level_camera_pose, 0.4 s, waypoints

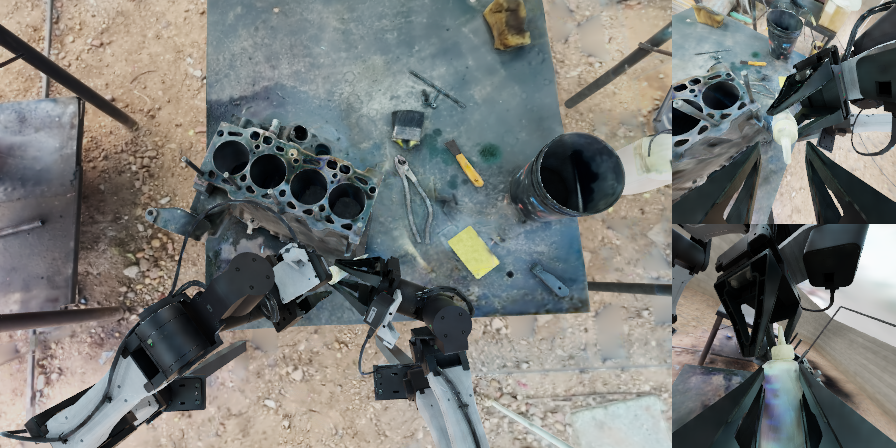R 3 637 26, -94 -11 32, 33 -54 77, 34. L -33 627 15, 70 67 23, 46 -18 -87, 48. Camera 981, 0 99 17, 100 0 0
R501659256406489532533446577034 L492657254570567523546482413048

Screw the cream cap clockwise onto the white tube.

R513669262413495549545449573023 L480641249575561526548478415048
